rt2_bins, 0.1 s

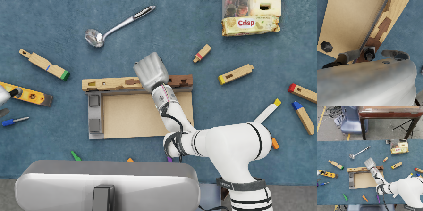R 463 -14 130, 0 1 -100, 85 53 0, 47, tips 3 94 124, -9 134 149, -17 78 93, -35 75 87, -51 83 81. L 373 368 213, -1 -28 -96, 75 -64 18, 40, tips -1 87 125, 19 123 151, 18 80 75, 34 84 73, 51 87 68. Camera 226 -42 1136, 15 0 -99, 0 -100 0

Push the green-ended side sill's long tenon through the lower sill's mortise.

0 128 128 128 127 128 140 154 128 128 128 128 128 128 128 128 128 128 128 128 128 128 128 128 128 128 128 128 128 149 128 128 128 128 128 128 128 128 128 128 128 128 128 128 128
